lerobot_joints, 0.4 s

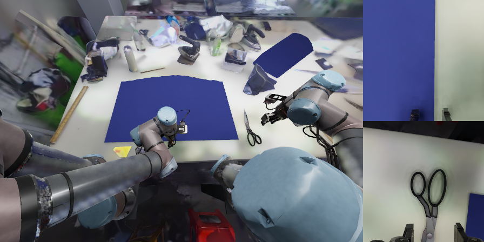R joints 44 -103 126 -113 -90 -53, 345 -475 173, 0 0 -100, -12 99 0, 49. L joints 32 -85 137 -142 -90 -147, 312 51 29, 0 0 -100, -100 1 0, 28. Camera 77 13 769, 44 -4 -90, -4 -100 2
{"right_j1.pos": 43.8, "right_j2.pos": -103.3, "right_j3.pos": 126.5, "right_j4.pos": -112.7, "right_j5.pos": -90.4, "right_j6.pos": -52.6, "right_grip.pos": 56, "left_j1.pos": 31.7, "left_j2.pos": -84.9, "left_j3.pos": 136.8, "left_j4.pos": -142.1, "left_j5.pos": -90.3, "left_j6.pos": -147.2, "left_grip.pos": 32}

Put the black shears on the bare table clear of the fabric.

{"right_j1.pos": 43.8, "right_j2.pos": -103.3, "right_j3.pos": 126.5, "right_j4.pos": -112.7, "right_j5.pos": -90.4, "right_j6.pos": -52.6, "right_grip.pos": 57, "left_j1.pos": 36.9, "left_j2.pos": -102.4, "left_j3.pos": 131.2, "left_j4.pos": -119.0, "left_j5.pos": -90.3, "left_j6.pos": -141.9, "left_grip.pos": 39}
